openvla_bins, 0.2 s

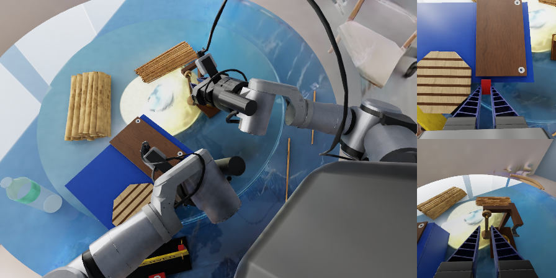R -41 -177 815, -58 -40 71, 76 -59 29, 26. L -103 122 724, -39 12 91, 62 -70 36, 22. Camera 825, 0 -46 -89

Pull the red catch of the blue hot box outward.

122 136 121 119 132 126 110 136 137 129 138 119 133 41
